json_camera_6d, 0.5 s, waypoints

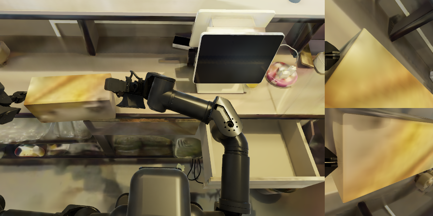R -219 -85 973, -70 -6 71, 11 -99 2, 0. L -605 -56 935, 38 -31 87, 66 75 -2, 0. Camera 958, 2 -51 -86
{"right": {"position": [-0.219, -0.085, 0.973], "rotation": [-0.707, -0.093, -0.701, 0.110, -0.994, 0.021], "gripper": 0.000}, "left": {"position": [-0.605, -0.056, 0.935], "rotation": [0.648, -0.582, -0.491, 0.661, 0.750, -0.018], "gripper": 0.000}}

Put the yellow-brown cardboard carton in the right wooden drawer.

{"right": {"position": [-0.181, -0.083, 0.963], "rotation": [-0.741, -0.110, -0.662, 0.118, -0.992, 0.034], "gripper": 0.000}, "left": {"position": [-0.551, -0.061, 0.932], "rotation": [0.629, -0.572, -0.526, 0.633, 0.770, -0.079], "gripper": 0.000}}
